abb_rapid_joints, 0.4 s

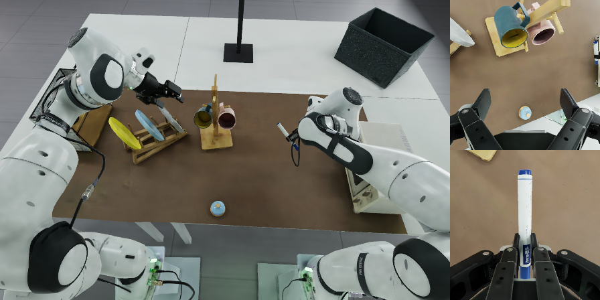R joints 17 -19 -3 -139 18 134 -38, 483 -234 204, 20 29 -94, 68 -73 -8, 14. L joints -9 -22 0 -117 -28 108 3, 481 228 391, 21 -47 -86, -12 -88 46, 88. Camera -99 23 1020, 53 2 -85, 4 -100 1
T_ROB_R: MoveAbsJ [16.7,-19.1,-2.6,-138.5,18.1,134.1,-38.3], vmax, fine, tool0;
T_ROB_R: g_MoveTo 13.9;
T_ROB_L: MoveAbsJ [-8.5,-21.9,0.0,-116.9,-28.3,108.4,3.1], vmax, fine, tool0;
T_ROB_L: g_MoveTo 87.6;

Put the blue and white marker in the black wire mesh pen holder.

T_ROB_R: MoveAbsJ [22.2,-22.4,-2.2,-138.0,25.0,134.0,-43.7], vmax, fine, tool0;
T_ROB_R: g_MoveTo 0.0;
T_ROB_L: MoveAbsJ [-10.9,-28.8,-1.1,-124.6,-36.4,114.8,2.5], vmax, fine, tool0;
